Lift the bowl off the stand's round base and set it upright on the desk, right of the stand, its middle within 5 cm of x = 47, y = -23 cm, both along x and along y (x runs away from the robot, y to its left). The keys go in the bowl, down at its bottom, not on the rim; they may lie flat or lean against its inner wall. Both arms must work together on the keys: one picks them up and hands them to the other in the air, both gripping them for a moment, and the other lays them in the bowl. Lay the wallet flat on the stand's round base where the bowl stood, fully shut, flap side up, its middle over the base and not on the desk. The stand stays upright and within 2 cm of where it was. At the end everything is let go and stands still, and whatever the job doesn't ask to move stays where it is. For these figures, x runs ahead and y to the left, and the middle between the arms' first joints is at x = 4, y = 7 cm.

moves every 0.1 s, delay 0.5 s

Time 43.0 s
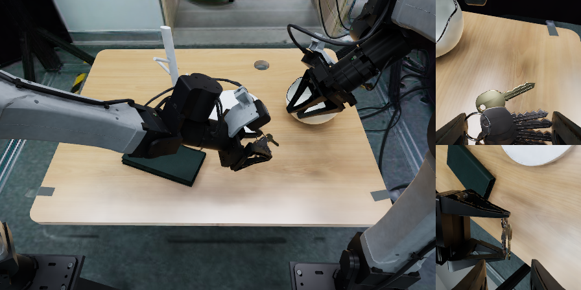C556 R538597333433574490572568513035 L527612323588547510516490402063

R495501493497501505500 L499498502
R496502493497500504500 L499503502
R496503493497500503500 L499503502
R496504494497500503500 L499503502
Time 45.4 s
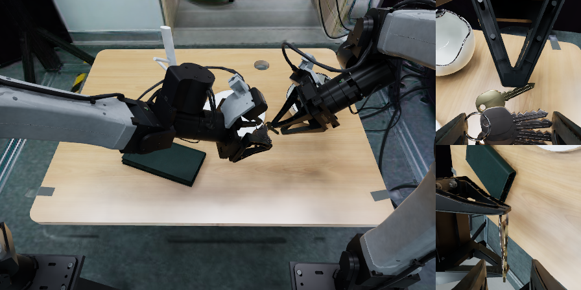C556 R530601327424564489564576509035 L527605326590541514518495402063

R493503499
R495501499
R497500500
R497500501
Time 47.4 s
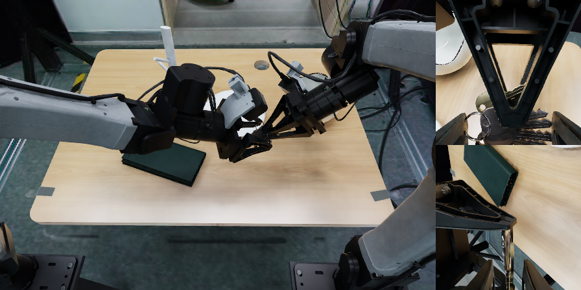C556 R525604327424564488564577507021 L527605326590541514518495402063

R500500500500500500495
R500500500500500500495
R500499500500500501495
R499499500500500501495
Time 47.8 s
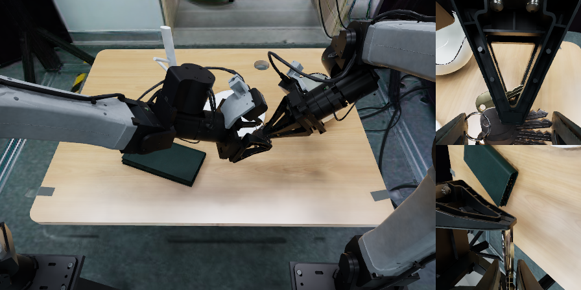C556 R525604327424564488564577507012 L527605326590541514518495402063

R499499500500500501495
R500499500500500501507
hold
hold
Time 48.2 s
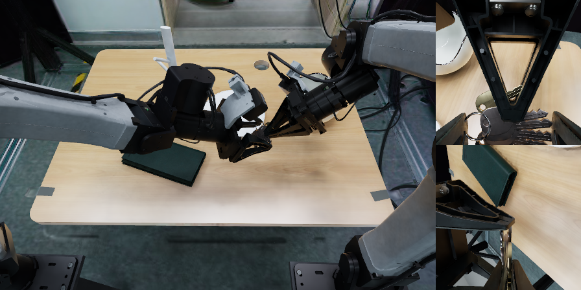C556 R525604327425565488564576507006 L527605326590541514517495402063

hold
hold
R500500501500500500504 L500500500500500500536
L500499500500500500536
L500500500500500500519
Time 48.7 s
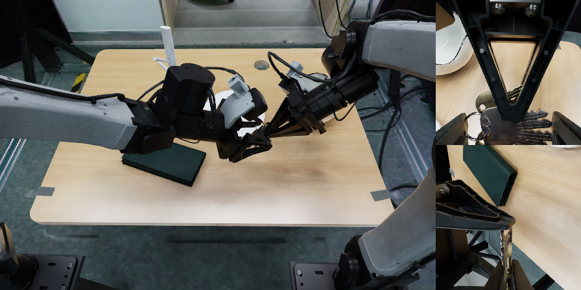C556 R525604327425565488564576507006 L527605326590541514517495402063

hold
hold
hold
R509492504501500497500 L486498496500501502500
R518482508501500495500 L471497491501503505500
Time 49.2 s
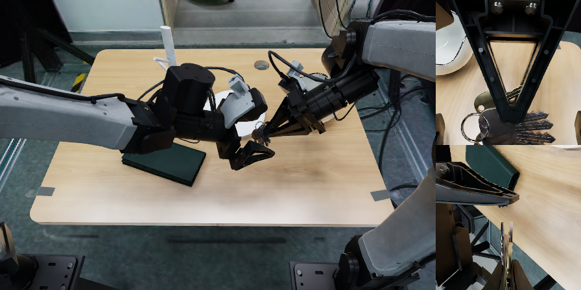C556 R525604327424564489563577506006 L527605326590541514517495402098

R525473514503500493500 L459494487502505506500
R524480524507499489500 L455492483504509507500
R521492526506499485500 L456497480505512509500
R517500524504499483500 L460504479505513510500
R518503523502500480500 L460508483505514511500
R518503525501500479500 L458509487505515512500
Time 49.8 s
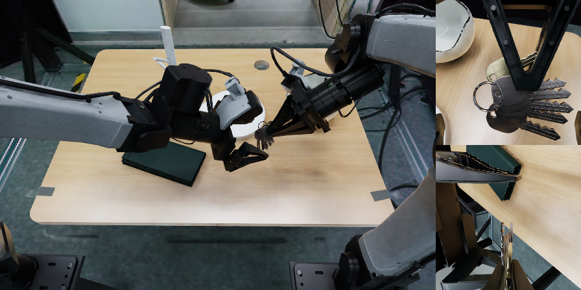C556 R528598327425565487565576504006 L520607325587548513518494402098

R515503522500501480500 L464506491506514509500
R515504522500501480500 L466503497507515508500
R516503522501501478500 L465502500507517509500
R515503522501501480500 L471497504508515507500
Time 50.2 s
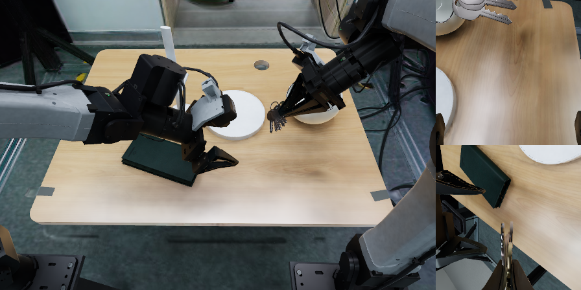C556 R533595334434575492574567510006 L506609321580560505510496401098

R516502522501501480500 L475494510510516505500
R517502523501502479500 L471500511508517508500
R516502523502502480500 L473503511506515508500
R516502523502502479500 L472508514507516509500
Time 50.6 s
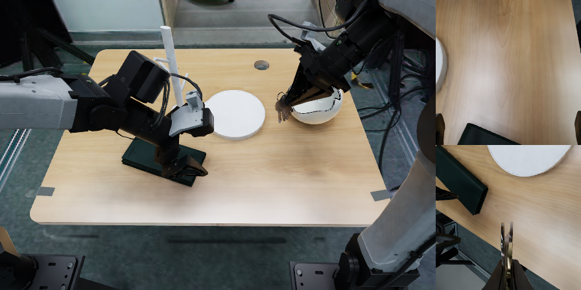C556 R537594340448585492584553512006 L491616320568574496499495400098

R517502524502502478500 L469511515506516511500
R517502523502502479500 L470511516507515510500
R518503523503502479500 L468512517507515511500
R519502523504502479500 L467511515506515512500
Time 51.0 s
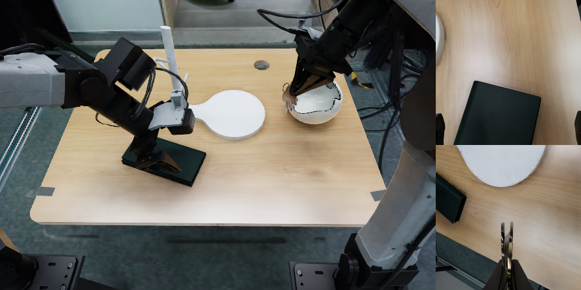C556 R540594346463593494592538513006 L480615324559580491488498401098

R518502522504502479500 L469511516506514512500
R514502516503502484500 L479509512506511508500
R515503517504503483500 L489506506504508505500
R517502519505503482500 L495503501502505502500
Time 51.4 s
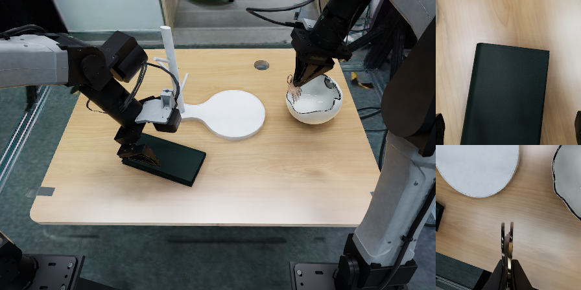C556 R543594352479598495597522514006 L470619328547587486476498403098

R517502521506502481500 L497502499501503501500
R514502516504502484500 L498502499
R514501514503502485500 L498502498
R513500514504502486500 L498502498
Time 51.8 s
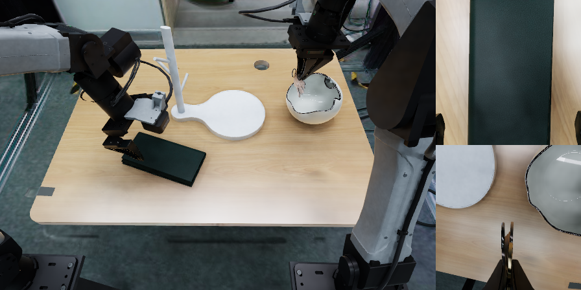C556 R546594357492600498599509514006 L462621333537592486466499406098

R512500514504502487500 L499501498
R512501513504502487500 L499501498
R512500514504502487500 L499501498
R512500513504502487500 L499501498
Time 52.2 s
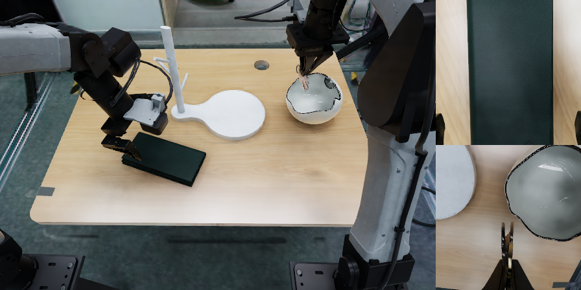C556 R549594361504600501599496515006 L462621333536592486464500407098

R510500512503502489500 L499501498
R509500509503502491500 L499501498
R507500508502502493500 L499501498
R506500506502502494500 L499501499
